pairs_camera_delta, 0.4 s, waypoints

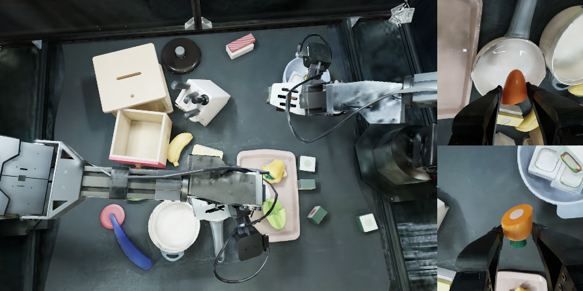R 163 -104 683, -15 -12 98, 98 13 16, 30. L 1 116 628, -23 25 94, -93 23 -29, 28. Camera 714, 1 -24 -97

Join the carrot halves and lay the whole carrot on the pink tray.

R: position x=-3 y=-2 z=-3 rotation rx=+0.3 ry=-0.7 rz=-0.5 grip=-30 | L: position x=+2 y=-1 z=-7 rotation rx=-0.5 ry=+1.3 rz=+0.3 grip=-28
